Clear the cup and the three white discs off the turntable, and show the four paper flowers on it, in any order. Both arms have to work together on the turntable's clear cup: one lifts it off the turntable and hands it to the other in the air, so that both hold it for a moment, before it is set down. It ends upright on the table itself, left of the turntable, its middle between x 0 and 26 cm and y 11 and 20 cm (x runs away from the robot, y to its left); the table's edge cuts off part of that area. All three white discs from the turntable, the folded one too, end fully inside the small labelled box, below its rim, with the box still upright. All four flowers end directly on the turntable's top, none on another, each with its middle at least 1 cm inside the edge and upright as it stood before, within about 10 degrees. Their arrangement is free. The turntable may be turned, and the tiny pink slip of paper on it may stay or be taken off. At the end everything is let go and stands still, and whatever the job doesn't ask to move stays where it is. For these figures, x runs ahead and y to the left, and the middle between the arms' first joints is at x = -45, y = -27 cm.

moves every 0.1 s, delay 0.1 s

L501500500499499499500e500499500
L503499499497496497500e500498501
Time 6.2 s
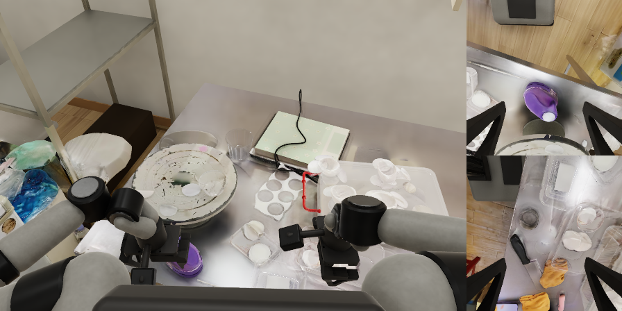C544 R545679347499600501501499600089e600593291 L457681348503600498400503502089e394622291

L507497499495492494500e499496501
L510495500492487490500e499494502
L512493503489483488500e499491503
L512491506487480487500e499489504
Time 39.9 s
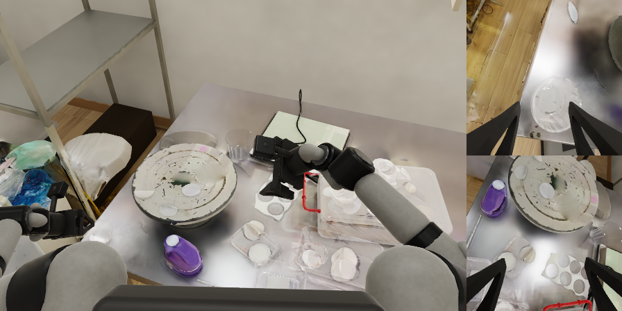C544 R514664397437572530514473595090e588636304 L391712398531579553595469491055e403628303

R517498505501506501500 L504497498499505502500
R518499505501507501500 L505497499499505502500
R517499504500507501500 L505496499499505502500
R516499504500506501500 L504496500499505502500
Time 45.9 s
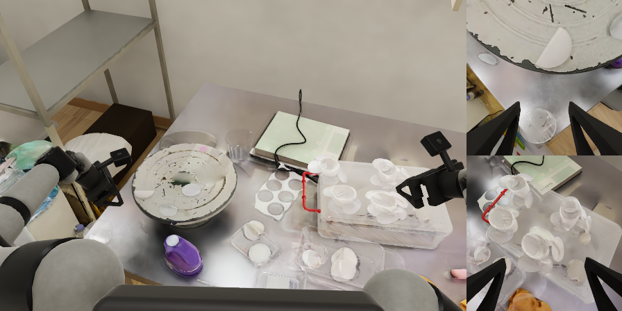C544 R601666391472571565592500540090e597643278 L417693407536592517550496414055e408615314

R508499500 L511497502500510504500
R505498500 L514496503499511504500
R505499500 L515495504499511503500
R504499500 L513495504500511504500
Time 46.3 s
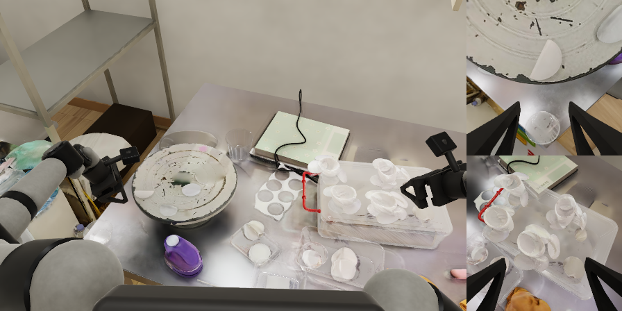C544 R602666391473571565592500539090e597643278 L422691408533594512537498407055e409614316

R504498500 L511496503500511504500
R504499500 L508498502499507502500
R504498501 L508499502499506502500
R504498501 L508500501499507503500
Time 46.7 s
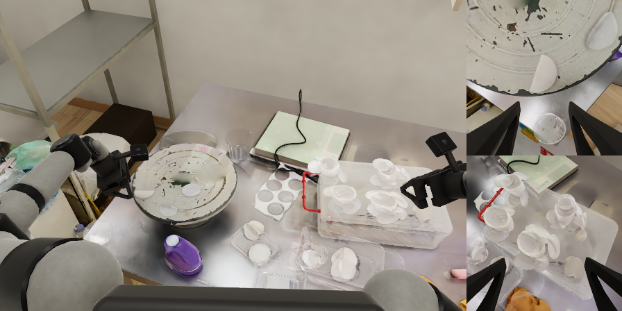C544 R602666391473571565592500539090e597643278 L425689409530595508526500404055e411613318

R504498500 L510499501500507502500
R504499500 L508499502500507502500
R504498501 L506500501499506502500
R504498501 L508500501499506502500
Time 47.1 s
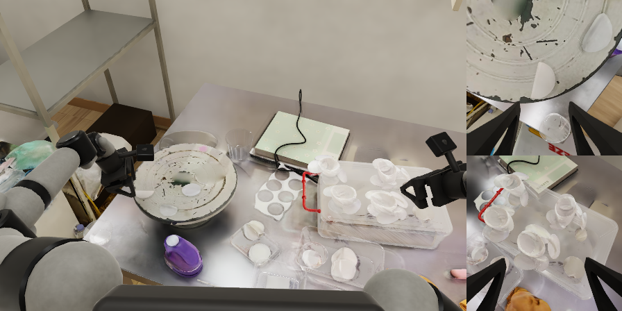C544 R602666391473571565592500539090e597643278 L428688410527596505517501401055e413613320

R504498500 L507500501500505502500
R504499500 L504500500500503501500
R504498501 L504501499499503501500
R504498500 L504501500499504502500
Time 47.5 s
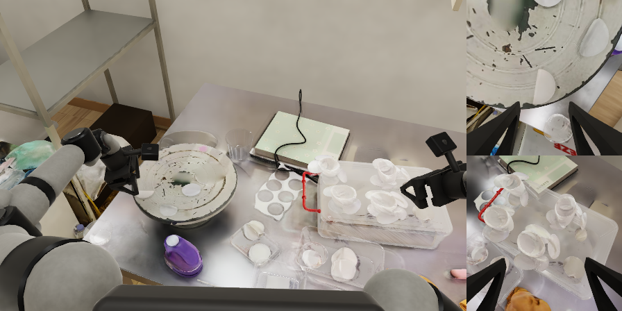C544 R602666391473571565592500539090e597643278 L430687411526597504512501401055e414613321

R504499500 L506501500500504502500
R504498501 L506501500500504501500
R504498501 L505501500500505501500
R504499500 L506501501499504501500
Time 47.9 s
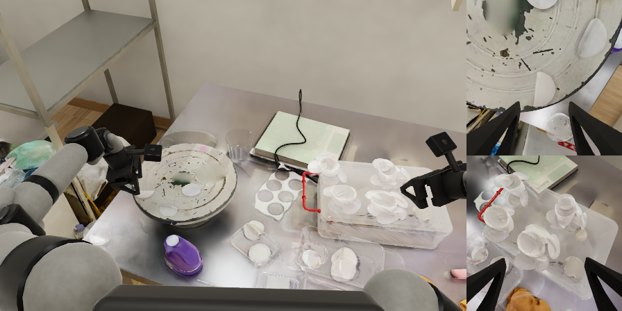C544 R602666391473571565592500539090e597643278 L432687411524597503506501400055e415613322

R504499500 L504502501499503501500
R504499500 L504503501500504502500
R504498500 L505503501500505502500
R504498501 L505503501500505501500
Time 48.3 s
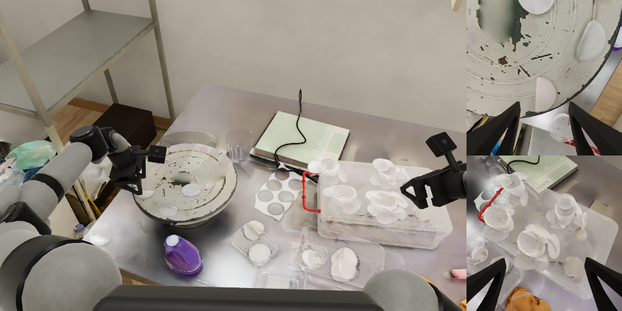C544 R602666391473571565592500539090e597643278 L433688412522598501500501400055e417613323

R503499501 L505504501500504501500
R503499501 L503503500
R503499501 L501501499
R503499501
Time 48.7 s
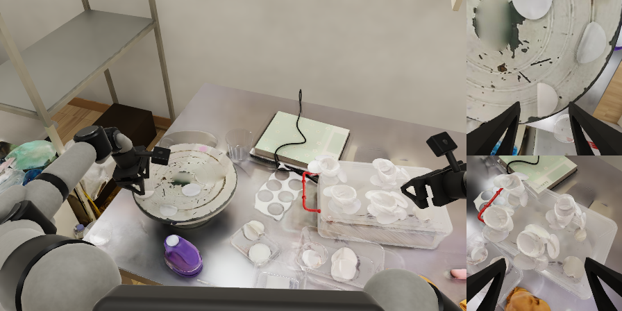C544 R602666391473571565592500539090e597643277 L434689412521598500497501400055e418613324

R503499500
R503499500
R502499500
R502499501
R502499501
R502499500
hold
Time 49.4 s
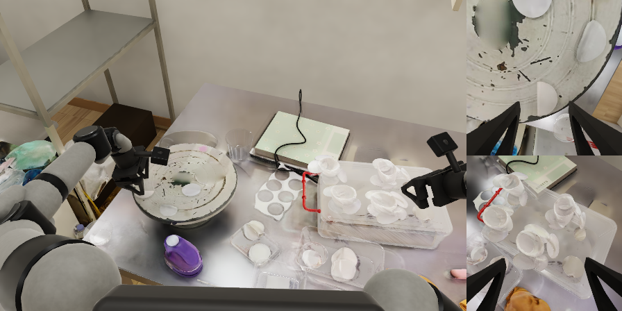C544 R603666391473571565592500539090e597643277 L434689412521598500497501400055e418613324

R502499501
R502498501
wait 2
L500504499500500500496
L500507499
L500508499
L501507500
L501508499
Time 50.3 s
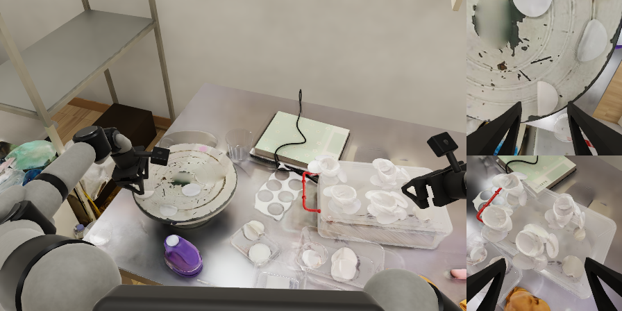C544 R603666391473571565592500538090e597643277 L434689412521598501497502400052e418614324

L502508499
L501507500
L501507500
L502507499
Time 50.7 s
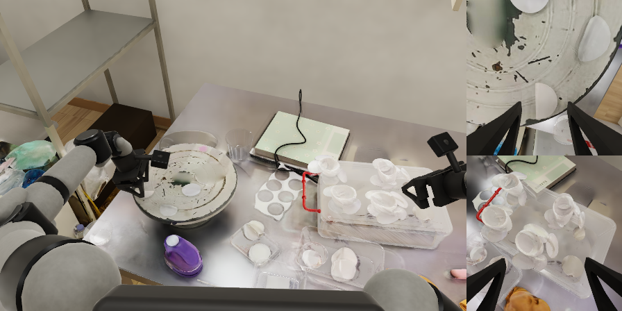C544 R603666391473571565592500538090e597643277 L433692411520598500497501400052e418615324

L502506499
L501505500
L501506501
L502506501
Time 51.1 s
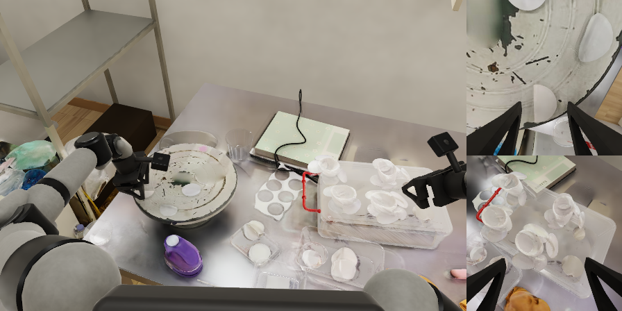C544 R603666391473571565592500538090e597643277 L433693411520598500496501400052e418615324

L502505501
L502503502
L501503501
L502504501
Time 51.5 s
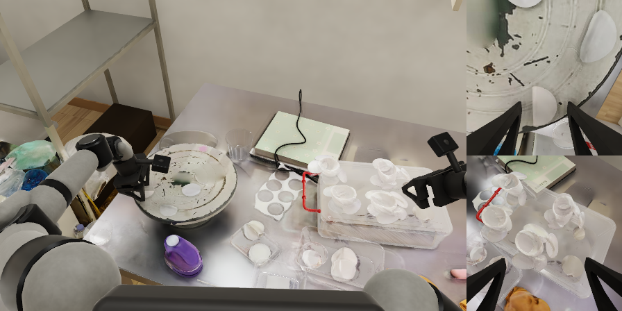C544 R603666391473571565592500538090e597643277 L433695411520598500496501400052e419616324

L502504501
L502504501
L501503501
L501502502
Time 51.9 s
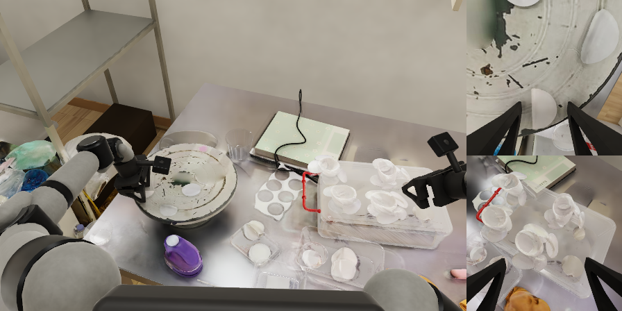C544 R603666391473571565592500538090e597643277 L434696411520598500496501400052e419617324

L501501502
L502500502
L502500501
L502500501
L502501501
L502501501
hold
L502501501
hold
L502500501
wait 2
L501500501500501500495
L501501501500501500495
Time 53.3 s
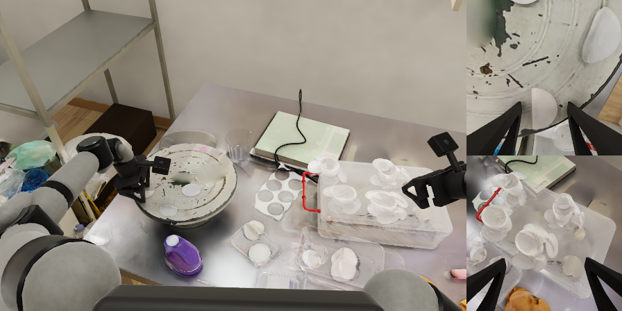C544 R603666391473571565592500538090e597643277 L433696411520598500496501400050e419617324

L501500501500500500491
L501500500500500500491
L501500500500500500491
L500500500500500500491
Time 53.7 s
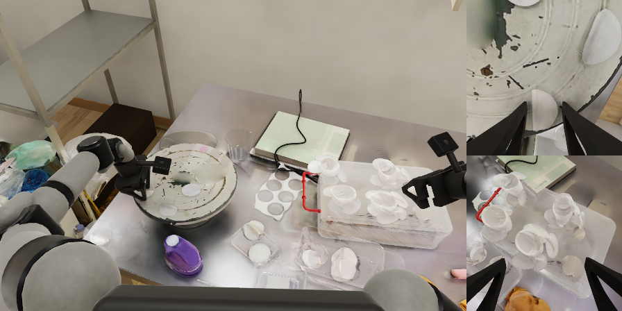C544 R603666391473571565592500538090e597643277 L434696411520598500496501400037e420617324

L500500500500500500491
L500500500500500500491
L500500500500499500491
L500500500500499500491
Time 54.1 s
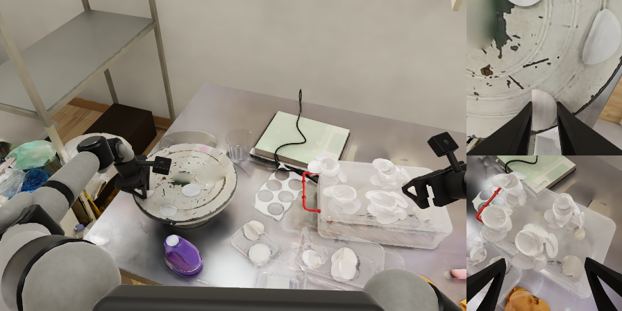C544 R603666391473571565592500538090e597643277 L434696411520598500496501400027e420617324

L499500500500500500495
L499500500500500500495
L500496500500500500495
L500492500500500500505
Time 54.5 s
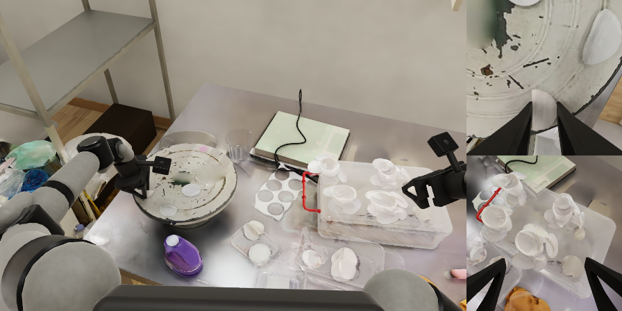C544 R603666391473571565592500538090e597643277 L434696411520598501496501400027e419617324

L500488500
L499486499
L499482500
L499483501
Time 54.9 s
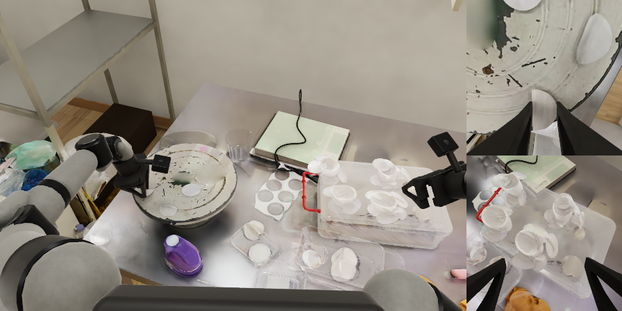C544 R603666391473571565592500538090e597643277 L434692411521598500496501400027e418615323

L499490501
L499497500
hold
hold
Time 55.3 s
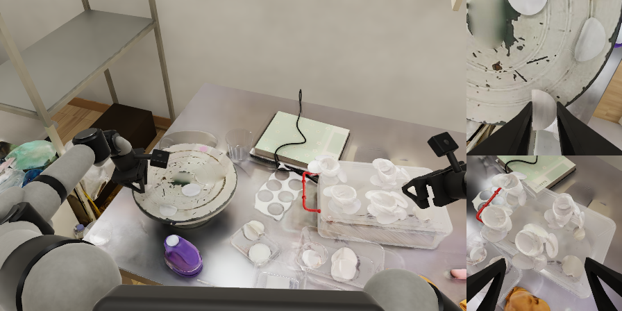C544 R603666391473571565592500538090e597643277 L433690411520598501496501400027e417614323

hold
hold
hold
hold
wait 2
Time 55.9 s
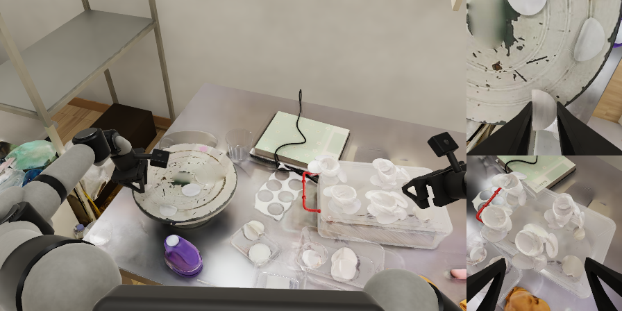C544 R603666391473571565592500538090e597643277 L433690411520598500496501400027e417613323

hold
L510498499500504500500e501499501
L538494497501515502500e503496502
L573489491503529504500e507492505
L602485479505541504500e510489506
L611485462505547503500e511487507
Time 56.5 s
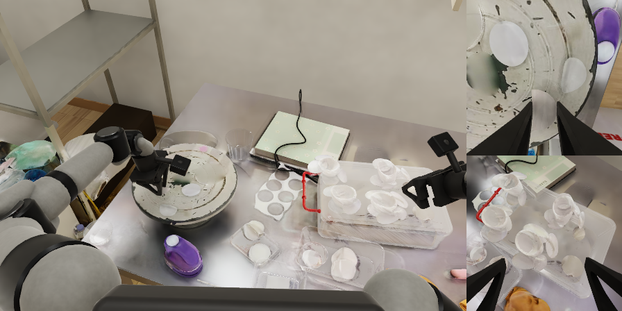C544 R603666391473571565592500538090e597643277 L458687404515599496461502408023e419611324

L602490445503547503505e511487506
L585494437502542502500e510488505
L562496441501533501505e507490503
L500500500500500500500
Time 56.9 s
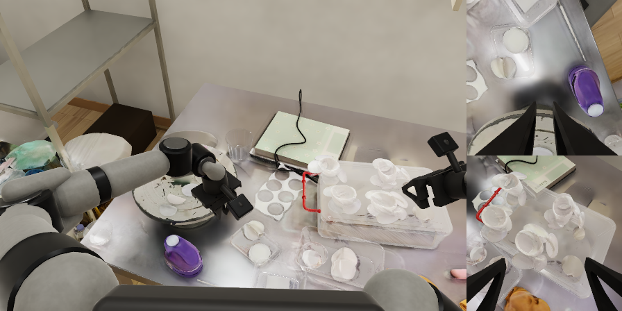C544 R603666391473571565592500538090e597643277 L493685378507599491416501446017e423607326

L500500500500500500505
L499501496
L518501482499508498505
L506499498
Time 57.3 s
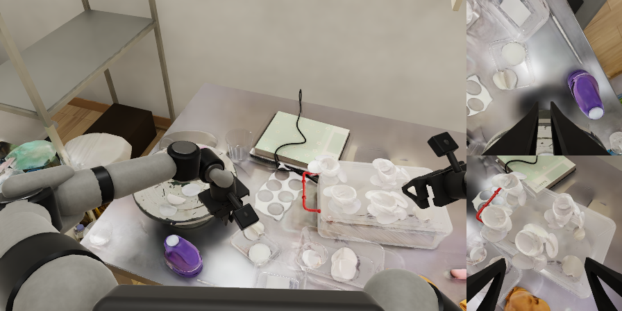C544 R603666391473571565592500538090e597643277 L494685377506599491415501447012e423605326

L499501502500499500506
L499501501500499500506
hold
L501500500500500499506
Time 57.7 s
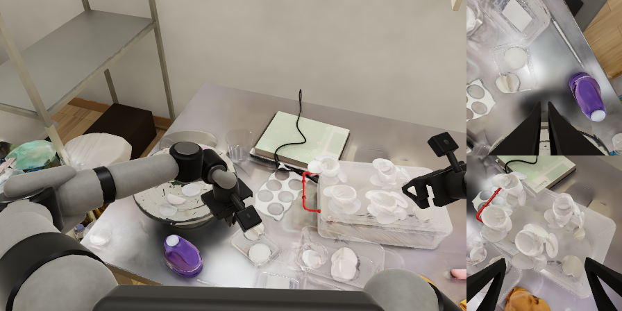C544 R603666391473571565592500538090e597643277 L493685378506599491415500447007e424605326

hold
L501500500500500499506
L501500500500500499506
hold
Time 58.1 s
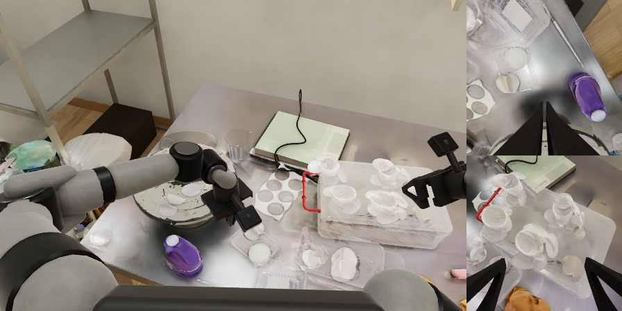C544 R603666391473571565592500538090e597643277 L493685378506599491415500447001e424605326

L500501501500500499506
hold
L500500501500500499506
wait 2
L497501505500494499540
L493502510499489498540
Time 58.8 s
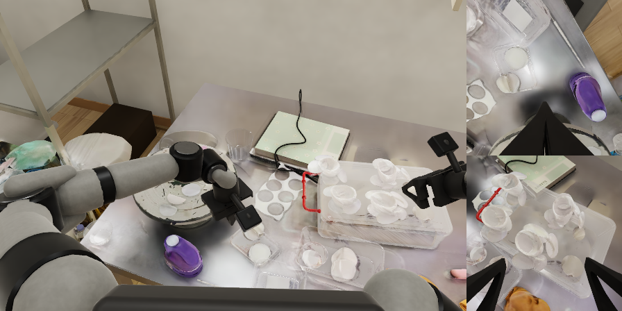C544 R603666391473571565592500538090e597643277 L493684378507599491416501446011e423606326

L490503512499487497540
L490503512499487497540
L491503511499487497532
L491503512499487497517
